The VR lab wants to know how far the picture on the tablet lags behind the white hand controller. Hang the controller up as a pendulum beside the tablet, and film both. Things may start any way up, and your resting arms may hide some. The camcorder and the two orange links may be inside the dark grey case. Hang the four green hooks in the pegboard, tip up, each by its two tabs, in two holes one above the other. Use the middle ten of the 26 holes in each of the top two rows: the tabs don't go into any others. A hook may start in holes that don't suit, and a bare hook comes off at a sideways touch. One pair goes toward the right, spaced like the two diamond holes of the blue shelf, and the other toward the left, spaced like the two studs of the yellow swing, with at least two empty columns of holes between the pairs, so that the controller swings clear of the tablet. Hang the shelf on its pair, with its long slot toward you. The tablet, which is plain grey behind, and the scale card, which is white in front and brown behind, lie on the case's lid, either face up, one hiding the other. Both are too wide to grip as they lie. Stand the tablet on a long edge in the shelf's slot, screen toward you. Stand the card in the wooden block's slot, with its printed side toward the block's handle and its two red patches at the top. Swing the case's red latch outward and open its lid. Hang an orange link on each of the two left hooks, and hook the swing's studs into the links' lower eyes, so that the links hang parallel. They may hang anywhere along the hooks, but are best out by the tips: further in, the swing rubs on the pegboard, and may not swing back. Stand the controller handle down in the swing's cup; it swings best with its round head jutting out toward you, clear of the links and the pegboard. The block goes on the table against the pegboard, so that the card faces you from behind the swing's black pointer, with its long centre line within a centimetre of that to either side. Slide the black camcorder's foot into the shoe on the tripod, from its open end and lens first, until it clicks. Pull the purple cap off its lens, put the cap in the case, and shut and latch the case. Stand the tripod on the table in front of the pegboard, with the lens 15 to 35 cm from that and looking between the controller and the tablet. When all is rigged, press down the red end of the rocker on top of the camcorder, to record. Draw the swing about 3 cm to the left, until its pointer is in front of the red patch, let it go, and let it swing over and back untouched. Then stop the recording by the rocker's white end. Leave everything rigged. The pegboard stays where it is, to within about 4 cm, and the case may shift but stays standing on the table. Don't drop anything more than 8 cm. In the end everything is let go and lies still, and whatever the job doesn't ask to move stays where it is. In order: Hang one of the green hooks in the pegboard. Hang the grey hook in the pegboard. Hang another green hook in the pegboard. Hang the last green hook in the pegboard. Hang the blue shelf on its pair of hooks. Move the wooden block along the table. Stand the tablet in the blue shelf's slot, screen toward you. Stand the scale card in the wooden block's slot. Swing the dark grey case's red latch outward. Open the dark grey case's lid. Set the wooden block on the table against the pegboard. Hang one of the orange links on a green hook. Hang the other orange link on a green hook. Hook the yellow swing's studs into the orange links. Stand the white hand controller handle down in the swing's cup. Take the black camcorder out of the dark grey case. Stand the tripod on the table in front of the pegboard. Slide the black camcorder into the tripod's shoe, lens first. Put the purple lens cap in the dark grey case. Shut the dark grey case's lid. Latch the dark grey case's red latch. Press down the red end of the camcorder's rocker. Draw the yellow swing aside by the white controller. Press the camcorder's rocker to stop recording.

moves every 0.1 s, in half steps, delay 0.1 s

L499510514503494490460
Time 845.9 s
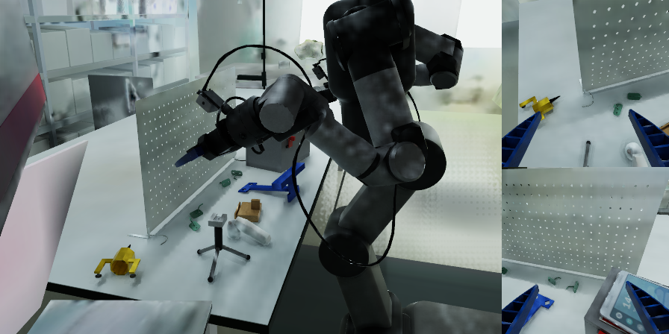C518 R534570631404526502502500600102e650530588 L465573489431557544553498585095e567566459

L499520528508490477460
L495536551511486469460e454502487
L492554561512480463460e447502491
L497586571510480461466
L496602577510480463483
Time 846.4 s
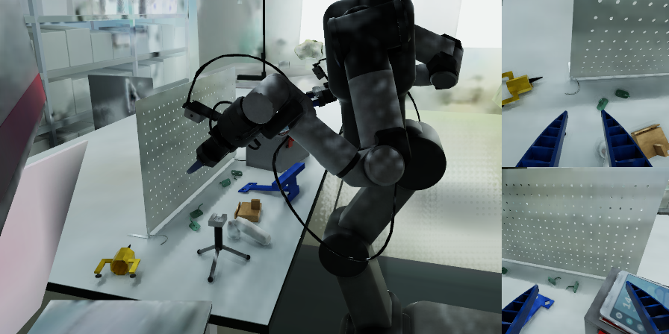C518 R534570631404526502502500600102e650530588 L463585500442571539535478591026e560567460

L498614575509482469500e481512534
L497616569506486477500e490506519
L501612552500492484500
L501598548503496490500
L500578536501496494500e494500499
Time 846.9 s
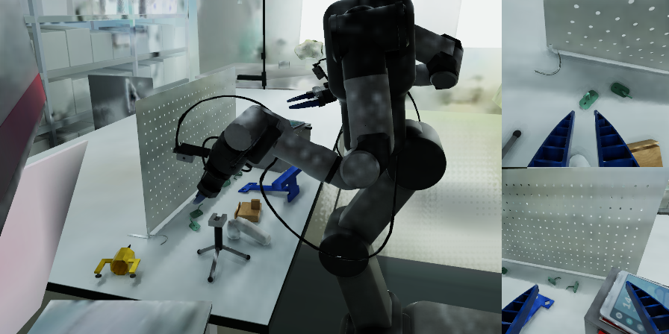C518 R534570631404526502502500600102e650530588 L462614515451579537518468593022e556570468

L501566528e488496483
L501536512
L502512504
hold
hold
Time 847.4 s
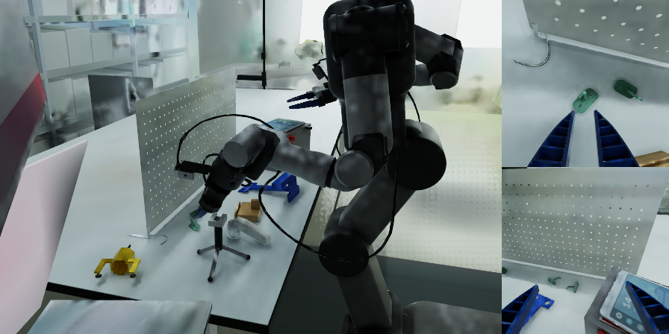C518 R534570631404526502502500600102e650530588 L463622518452580536517469593022e554569468

hold
L487516509
L476534517498500498500
L480532518e463496494
L484524516e466494483
L489522509
L491520511
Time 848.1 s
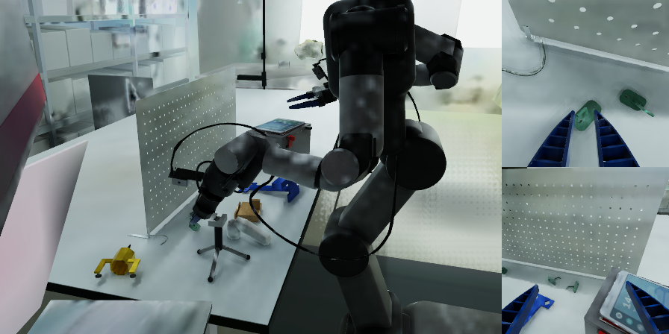C518 R534570631404526502502500600102e650530588 L458629521453581535517469594022e549569467

L495510507
L499502506e491496493
L500500504500500500477e493496491
L500502500500500500477
L500502502500500500491
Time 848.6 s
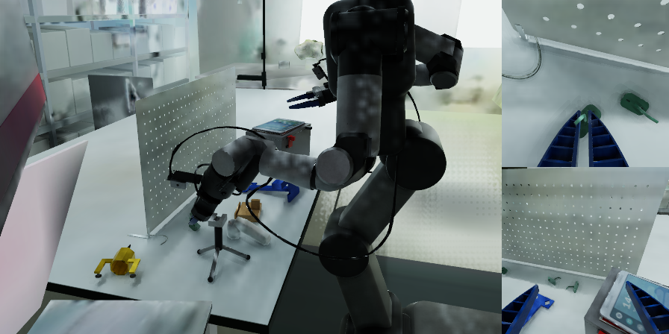C518 R534570631404526502502500600102e650530588 L457630522453581535517469594002e547569467

L502500500
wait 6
L500476502500502500498
L500452504498504500498
L504436520493520511498
L510432535488536519498
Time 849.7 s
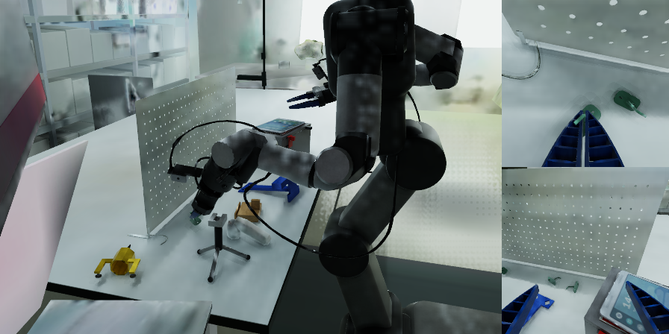C518 R534570631404526502502500600102e650530588 L458622524453581536523473593003e545568464

L522424552480550524498
L525414562477560531498
L521408568476566537498e446474467
L521412568474566537498e433468473
L520414572474568539498
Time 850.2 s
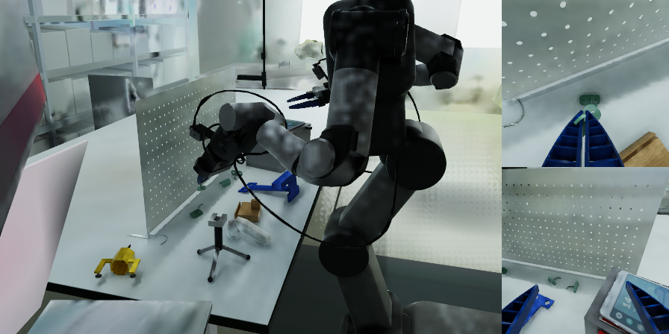C518 R534570631404526502502500600102e650530588 L464601539453576544572505569003e535562459

L520416574474566541498
L516420577475564545498
L514422579475564545498
L512428579473562547498
L511428581473562549498
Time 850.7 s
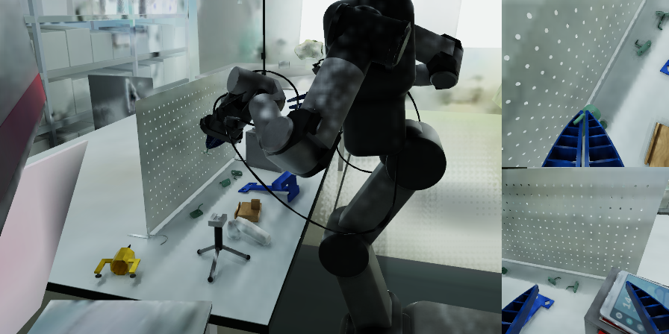C518 R534570631404526502502500600102e650530588 L468582558453570554586549512003e516553461

L509432584475560549498e420440539
L505434586475558551498e422434544
L501440588473558553498
L502442592473558553498
L502442596474554555498
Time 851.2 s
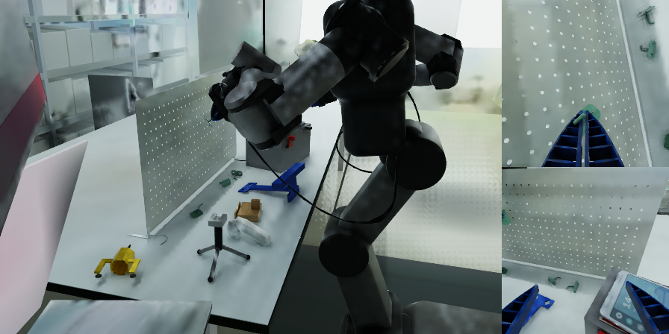C518 R534570631404526502502500600102e650530588 L470565583454561564539579453003e498537475

L500442600476552555498
L500450595479548550498
L497458585481540544498
L497468569484532536498
L498472561489526531498
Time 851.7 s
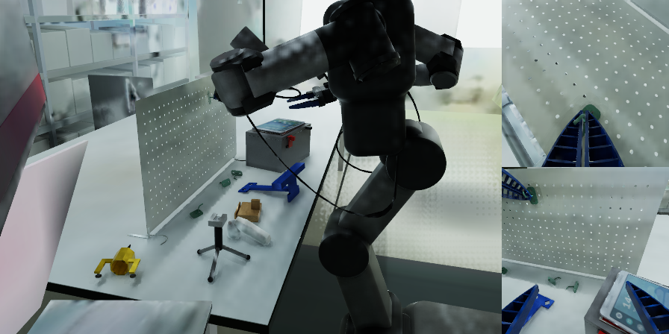C518 R534570631404526502502500600102e650530588 L469554604456555571485573434003e491526488

L497486532494514517498
L501494512498504504498
hold
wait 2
L494502505498502504498
L488504505499502506498
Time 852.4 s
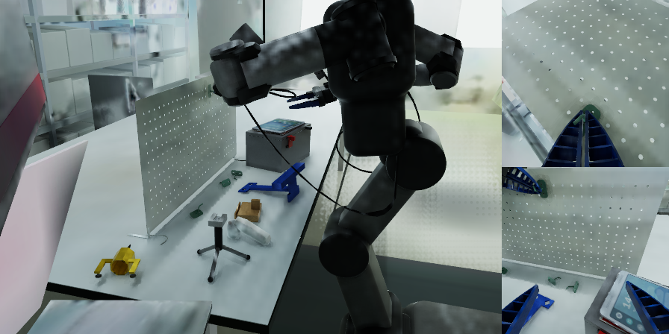C518 R534570631404526502502500600102e650530588 L469553607455554571478571433003e490523492

L488504505
L492504503
hold
hold
hold
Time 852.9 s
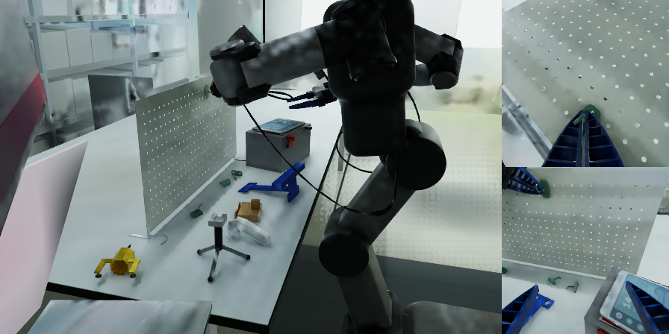C518 R534570631404526502502500600102e650530588 L467554607455553572477571433003e490523492

hold
L500500500502498500507
L498502500504496498500
L496504502
L496504502
hold
L498502502
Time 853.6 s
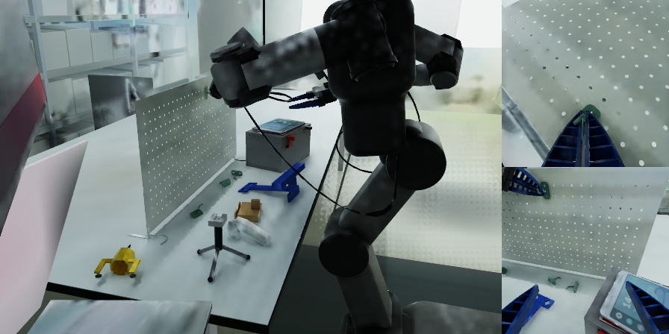C518 R534570631404526502502500600102e650530588 L466555607454553571479572433003e491524492

hold
L500502502
L500502500
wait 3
R486528497509496491460 L500500500500500500516
R471556493516490482460 L500500500500500500516
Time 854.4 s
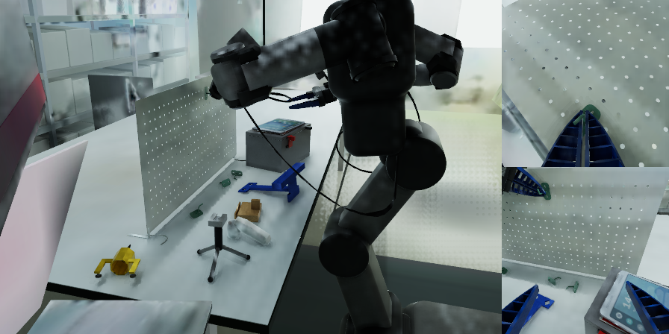C518 R532574631405531502500495600079e650529595 L466555608454553572479572434013e491524491

R457556488520484478469 L508490485500500500509
R453550491523482473487 L519478470
R454532487522480478500 L522472463
R458524484520480482500 L525472465
R440538488525472473500 L514484478
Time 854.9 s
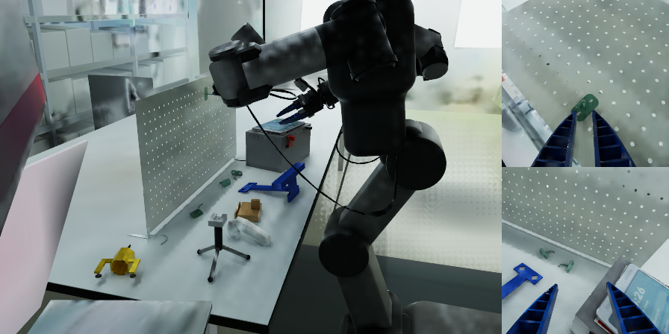C518 R523586630413550497485479597057e642530617 L470550601454553571479571433018e490523488

R421550492534464462500 L503494494
R401556496540452460500
R396564491538444456500
R403572494533440454500
R409572493530436457500
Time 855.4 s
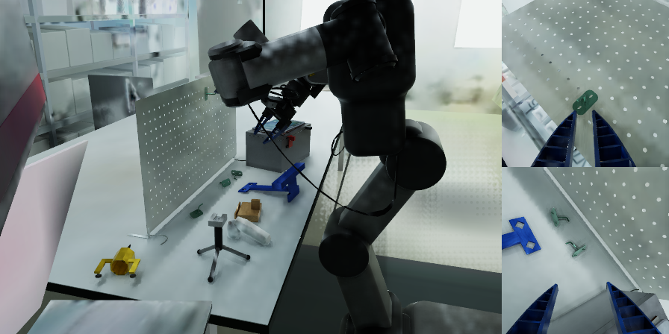C518 R503605628445583486435468569057e609542637 L471550600454553572478572434018e490522486

R423570494522442461500
R431566493517448466500
R451556493511460473500
R463542494506470479500
R481522496503486490500e447486491
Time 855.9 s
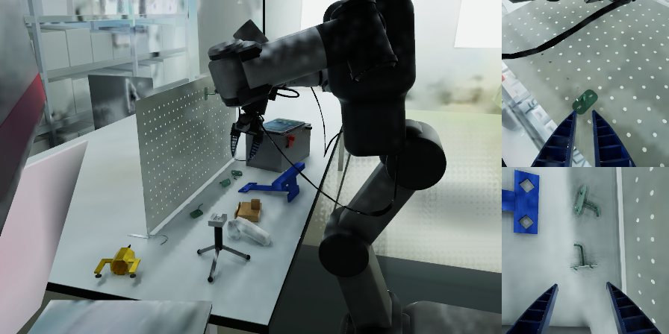C518 R490621626479596482406485529057e572542642 L470550600454553572479572434018e490522486

R492504497e482488502
R500500504
hold
hold
R496522498
R491544493498498500500
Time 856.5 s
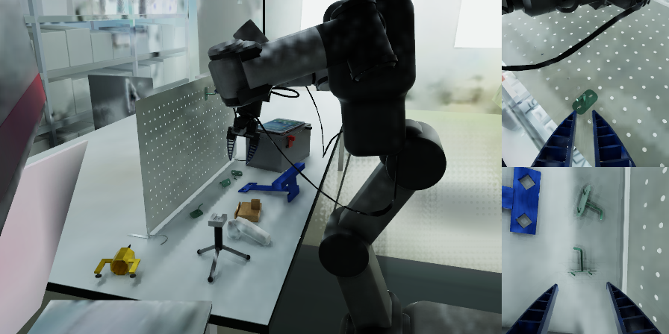C518 R488624626480596482405485528057e566541639 L470550600454553572479572434018e490522486

R495546488
R495534492
R493526495
R493524495
R498514496
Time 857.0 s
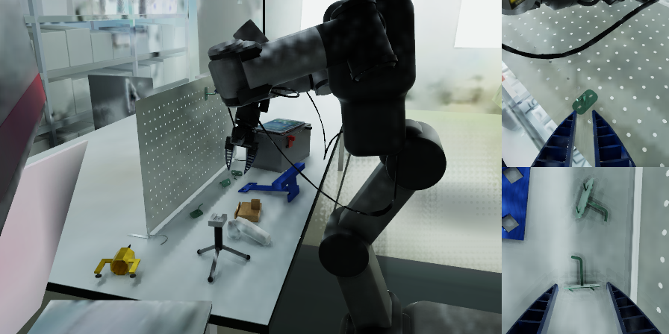C518 R486632624480596481405486528057e563544636 L470550600454553572479572434018e490522486

R500506498
R500502500500500500460
R500502498500500500460
R500500498500500500460
R500500498500500500460
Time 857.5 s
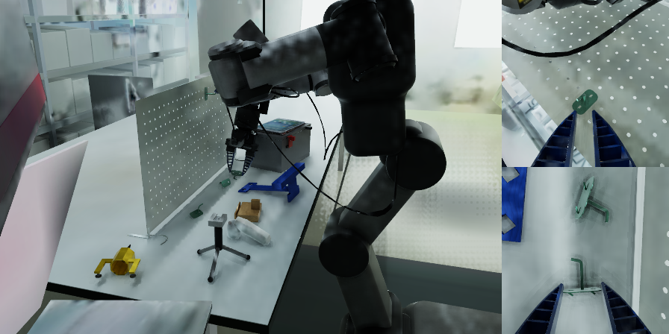C518 R486632624480596481405486528044e563544636 L470550600454553572479572434018e490522486

R500502498500500500460
hold
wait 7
R502474498498498502490 L508524485506512499512
R506448495 L515546470512524499512
R518432478491494507490 L515572450514528497506
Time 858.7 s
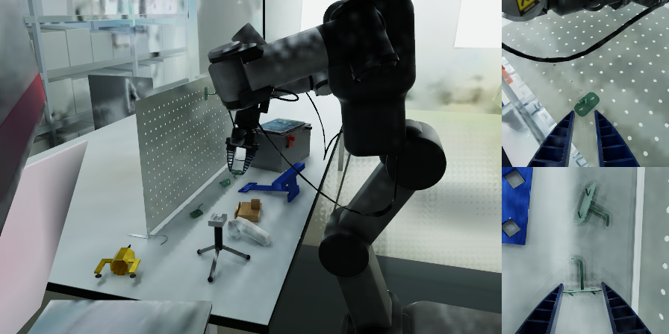C518 R487628623480596480405486527044e566543638 L472553598461549578473575440029e491524479

R529432455481488514490 L521578448516530496500
R538422440474482521490 L520582444516530496500
R533404428469478527490 L518580446518530496500
R507392429467476532490 L515574450514526499500
R483386431465476534490 L514566456512522499500
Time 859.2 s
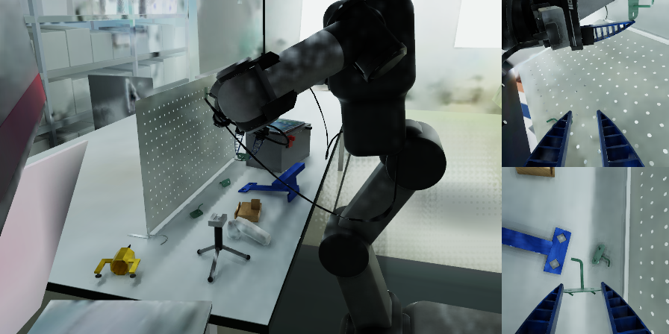C518 R493606605468582452405472516044e579541644 L478571586487535593460584463029e498529459

R456396448469482533490 L511550467510518499500
R442410462473486529490 L507544471508514499500
R441430474478490522490 L505524485504508500500
R446444484484492518490 L502512496
R471470493491496511490
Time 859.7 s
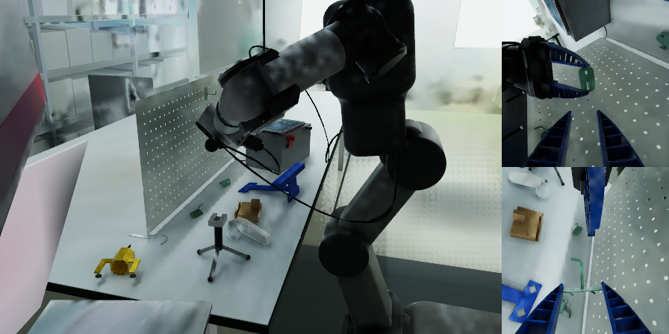C518 R481585594459559430413453512044e577542643 L480579580497529596458587473029e499529456

R488488501
R498496502
R498496502
R498496502
R498496502
R498496502
R498496502
hold
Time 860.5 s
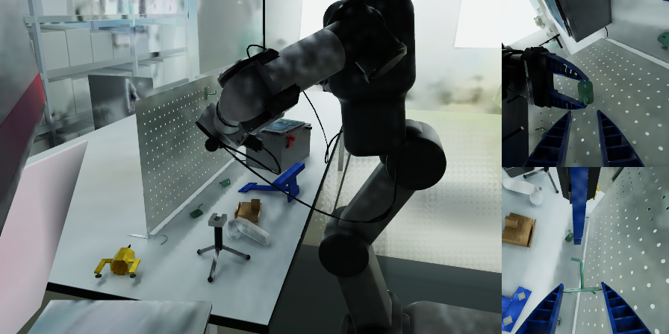C518 R480584594458558430413452512044e576543642 L480579580497529596458587473029e498529458

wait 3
L498506520500498496500
L498512542501496490500
L500510542501496490500
L499508530
L497506524
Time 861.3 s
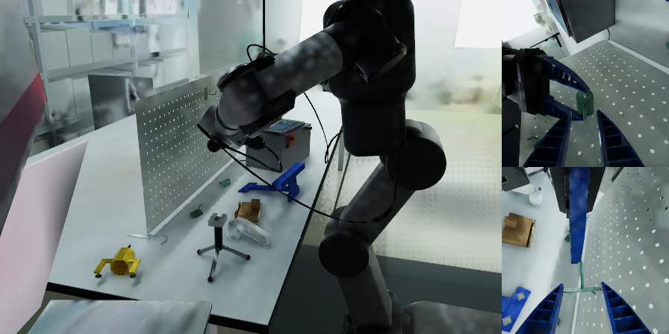C518 R480584594458557430413452512044e576543642 L480581588497529596463588472029e498532463

L496506523
L497502512
hold
L498500500500500500470
L498500500500500500470
